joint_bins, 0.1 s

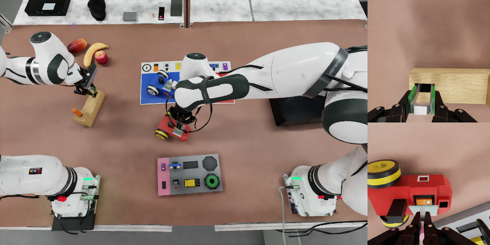R joints 52 30 6 -107 30 132 64, 249 51 102, -38 18 -91, -45 -89 1, 9. L joints 3 5 -5 -147 2 153 102, 452 514 91, 1 -1 -100, -97 25 -1, 37. Camera -56 18 936, 36 1 -93, 0 -100 -2

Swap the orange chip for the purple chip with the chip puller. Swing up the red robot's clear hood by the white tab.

140 126 121 127 111 131 148 0 128 128 128 128 128 128 128 104
